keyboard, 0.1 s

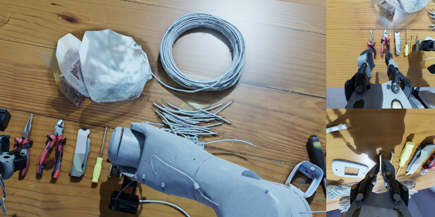R -105 1017 207, -20 98 5, -97 -20 16, 5. L -328 858 213, 9 81 58, 99 1 -16, 31. Camera 1029, 0 94 34, 100 0 0

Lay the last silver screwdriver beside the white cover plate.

R> a1 z14
